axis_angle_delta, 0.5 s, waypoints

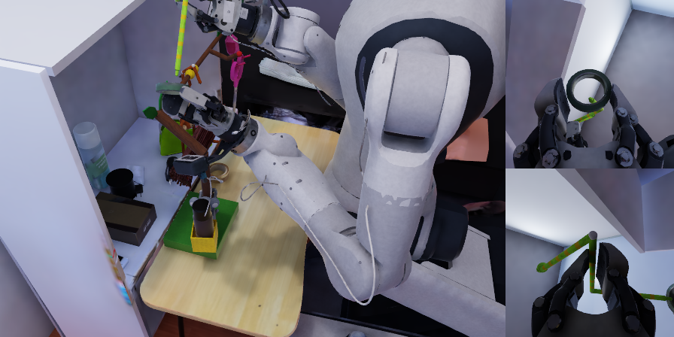R 438 38 599, 86 37 36, 7 61 -79, 9. L 386 204 503, 62 36 70, -78 40 49, 57. Camera 53 802 957, 22 -69 -69, -95 -30 0

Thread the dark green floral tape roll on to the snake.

right position: 0.1 -0.2 0.5; rotation: 0.90 0.29 0.31 1.6; gripper: 0.0
left position: 0.1 -0.8 0.6; rotation: -0.90 -0.29 -0.32 1.7; gripper: 1.6
